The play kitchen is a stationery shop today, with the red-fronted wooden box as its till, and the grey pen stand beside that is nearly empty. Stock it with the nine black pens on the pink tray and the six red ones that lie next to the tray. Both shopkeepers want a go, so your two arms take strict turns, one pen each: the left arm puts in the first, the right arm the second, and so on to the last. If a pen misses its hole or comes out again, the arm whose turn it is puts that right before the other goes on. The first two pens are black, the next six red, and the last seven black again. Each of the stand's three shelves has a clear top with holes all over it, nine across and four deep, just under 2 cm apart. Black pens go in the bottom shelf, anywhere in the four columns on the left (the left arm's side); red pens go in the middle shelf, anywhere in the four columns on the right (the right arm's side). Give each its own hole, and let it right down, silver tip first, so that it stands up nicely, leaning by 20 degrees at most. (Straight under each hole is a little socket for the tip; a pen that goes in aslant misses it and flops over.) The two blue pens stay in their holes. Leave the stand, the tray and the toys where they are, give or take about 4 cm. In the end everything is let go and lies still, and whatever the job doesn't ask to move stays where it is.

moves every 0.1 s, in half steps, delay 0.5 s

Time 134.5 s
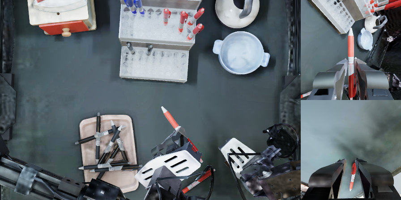C588 R552692214498600504433496574016 L513660236535574558557434549009

R511502498 L487494558499472468492
R510502501 L487494555499472468492
R506500499 L487498555499472468492
L489500554500474467492
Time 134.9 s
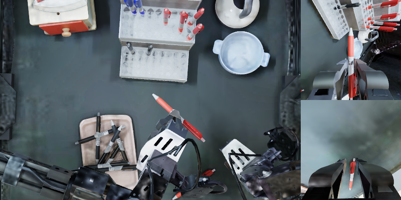C588 R552693212497600501435497576016 L511657245537568563532427561009

L488500552499476465492
L488502552498478466492
L490502551498478466492
L490504549498478466492
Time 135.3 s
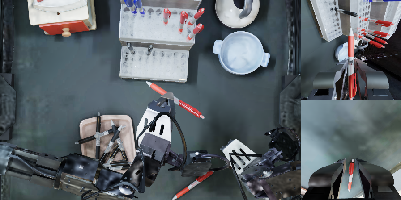C588 R553693212498600501435498576016 L508655254538563568504426567009

L490504549497478464492
L492504548497480464492
L494504546497482464492
L494508544497482464492
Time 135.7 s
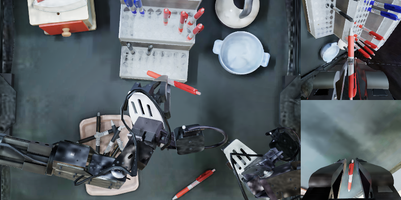C588 R553693212499600501435498576016 L506653264541556572473432568009

L493508542497484464492
L495510541497484464492
L497512540495486465492
L497512537495486465492
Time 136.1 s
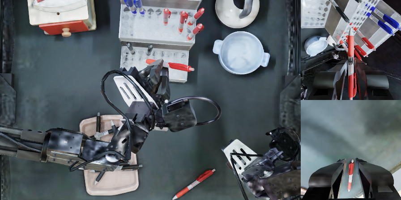C588 R553693212499600501435498576016 L505652271543550575451443566009

L496512535495486465492
L499514532495488465492
L499514529495490465492
L500516519497494481492
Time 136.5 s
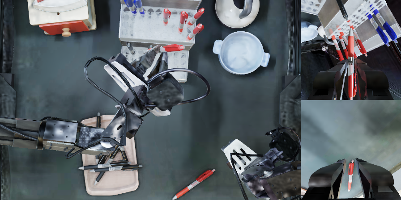C588 R553693212499600501435498576016 L504651278545543578431462561009

L502514518499496484492
L502514515496494479492
L502514515497494481492
L502518515496494479492
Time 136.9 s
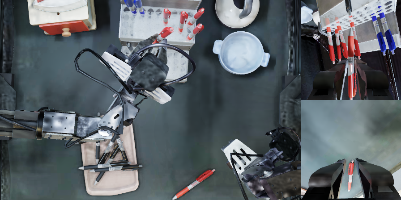C588 R553693212499600501435498576016 L504651284548536580418485556009

L504518514495496477492
L504520514496496479492
L505522511498498485492
L503522505
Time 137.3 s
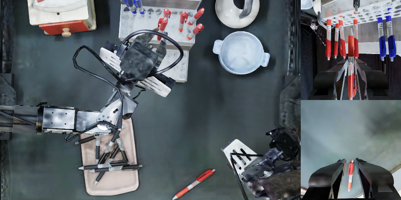C588 R553693212499600501436498576016 L504651287550532581414504551009

L501524502
L503522501504502507492
L501522502504500507492
L503522501504500507492
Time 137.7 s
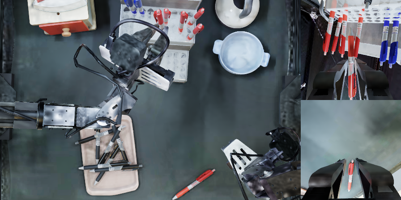C588 R553693212499600501436498576016 L505650289551528581414520548009

L502522499503500505492
L500520500
L500512500
L502504499
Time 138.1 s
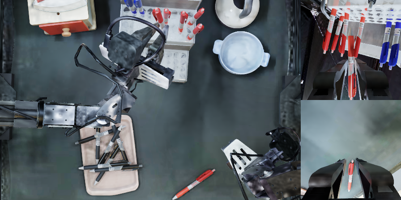C588 R553693212499600501436498576016 L505650290552526581415523547009

hold
hold
hold
hold
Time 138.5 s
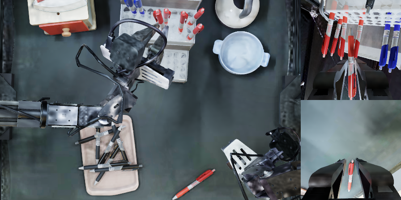C588 R553693212499600501436498576016 L505652290552526581414520548009

hold
hold
hold
hold
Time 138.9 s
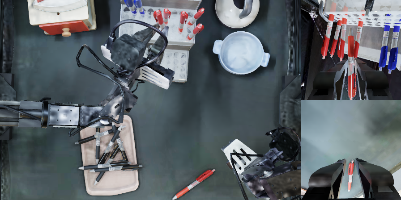C588 R553693212499600501435498576016 L505653290551527582414520548009

hold
R486502490498500501511 L509504514504500510492
R473500479496500505511 L518510524509502518492
R452502464495500508506 L519520533509500522492
R437502452494500509500 L516530533509498522492
R451500463495502508500 L508520521507498515492
R449504461494502509500 L504506510503500505492
R443510458494502509500 L501496506
R444510460494500509500 L502494503
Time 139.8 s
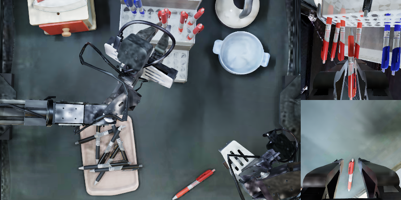C588 R551694210498600500435498576026 L507655292550527582414512549009

R452512464494500509500 L500494504
R459514469494502509500 L501496506
R466514472494502506500 L500496504
R471510476494502506500 L501494502
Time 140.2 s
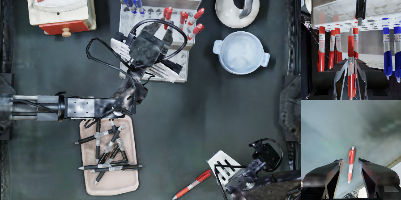C588 R543696204495600498435498576026 L508659294548528583413503549009

R477502482496500505500 L502496499
R480502484496500505500 L502496499
R484502489
R481502488496500505500
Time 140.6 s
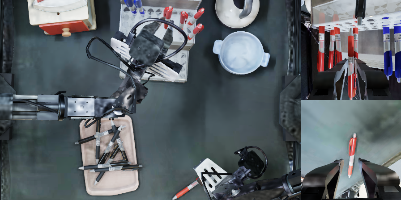C588 R536700198491600496435498576026 L508658295548528583413503549009

R483502487496502505500
R483504487496502505500
R485502488
R487496491
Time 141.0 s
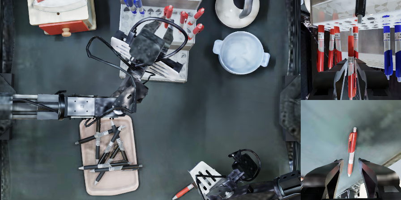C588 R533703196490599494435498576026 L508658295548528583413503549009

R490492495
R492490495
R492490495
R492490495
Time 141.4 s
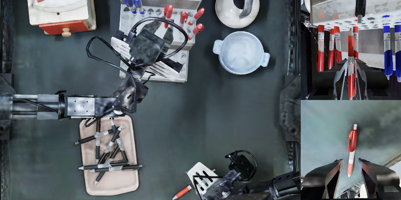C588 R532705195489599494435498576026 L508658295548528583413503549009

R495492496
R497494499
R499496498
hold
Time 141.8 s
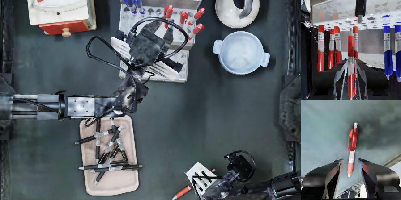C588 R531705194489599493435498576026 L508658295548528583413503549009

hold
hold
hold
hold
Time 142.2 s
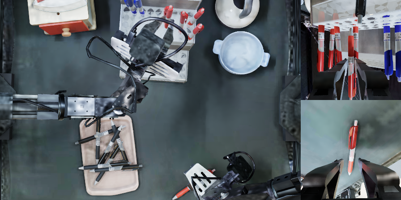C588 R530705194488599493436498577026 L508658295548528583413503549009

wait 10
R501516502502500499500 L499514498499498503492
R504532502502500496500 L497530499500498504492
R504530502 L497528499
R504526502 L499536498
R502526503 L499544498
R503530501 L496548498500502507492
R504528502 L496546498499500506492
R507522503 L496540498
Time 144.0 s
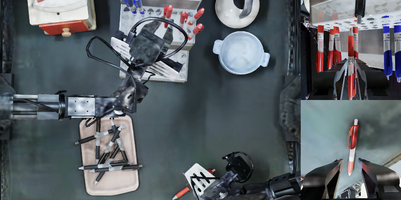C588 R530707193488599493436498577026 L508659295547528584413503548009

R505520504 L496538498
R507520503 L497538499
R505522504 L496540498
R508518505 L496536498501500506492
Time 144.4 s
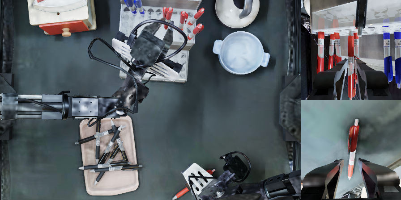C588 R529710193488599493436498577026 L508662295547528583413503549009

R505514504500498500500 L496532498500500504492
R504514502 L497526499500500500492
R505514504 L497524499
R508514505 L497526499
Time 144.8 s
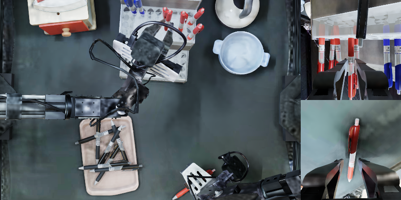C588 R529712193488599493436498577026 L508665295547528583413503548009

R509510506 L499524498
R510510505 L496524498
R509510506 L496518498
R508508505 L497508499
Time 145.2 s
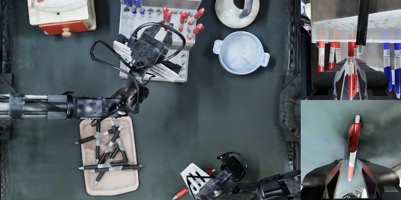C588 R528712192486599492436498577026 L508666295547528584413504548009

R509510506
R508506505 L498504501
R504504502
R502504503
